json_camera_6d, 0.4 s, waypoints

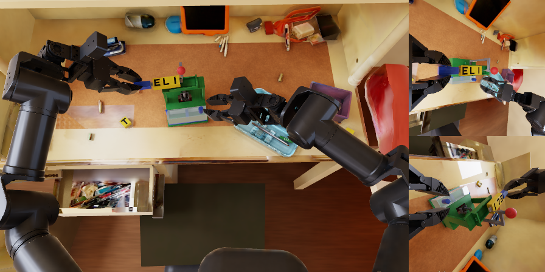R 16 -89 945, -77 -8 63, 34 -89 31, 26. L -195 -149 883, 71 14 69, 13 93 -33, 20. Camera 974, 0 -33 -94
{"right": {"position": [0.016, -0.089, 0.945], "rotation": [-0.534, -0.456, -0.712, 0.344, -0.886, 0.310], "gripper": 0.026}, "left": {"position": [-0.195, -0.149, 0.883], "rotation": [0.690, -0.326, -0.646, 0.131, 0.934, -0.332], "gripper": 0.020}}

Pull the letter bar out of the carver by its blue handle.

{"right": {"position": [0.017, -0.089, 0.945], "rotation": [-0.534, -0.456, -0.712, 0.344, -0.886, 0.310], "gripper": 0.025}, "left": {"position": [-0.185, -0.102, 0.867], "rotation": [0.688, -0.322, -0.650, 0.127, 0.936, -0.329], "gripper": 0.000}}
